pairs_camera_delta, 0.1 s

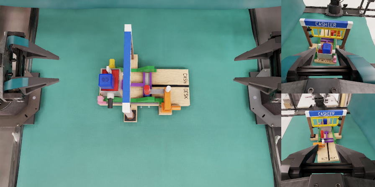R 232 -58 444, -93 -1 37, 9 -97 21, 39. L -205 -59 449, 93 0 36, 8 97 -22, 49. Camera 673, 0 -22 -98

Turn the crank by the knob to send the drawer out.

R: position x=-1 y=+2 z=+2 rotation rx=+0.1 ry=+0.5 rz=-0.8 grip=+1 | L: position x=+0 y=+0 z=+0 rotation rx=+0.1 ry=+0.0 rz=-0.1 grip=+1
